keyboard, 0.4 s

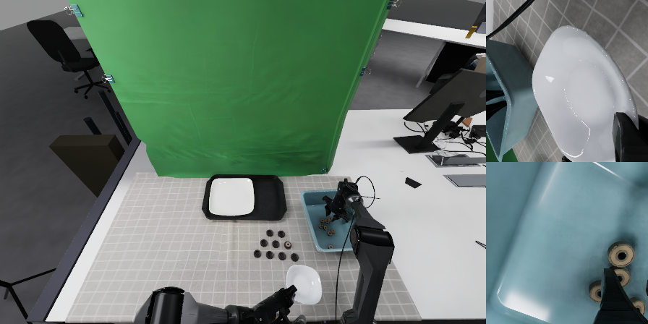R 411 879 480, 0 100 -1, 51 -1 -86, 28. L 157 840 155, 63 66 40, -55 75 -37, 3. Camera 923, -1 72 69, 100 2 0

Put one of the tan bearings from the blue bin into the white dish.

R> d3 f8 w1 k1 L> x3
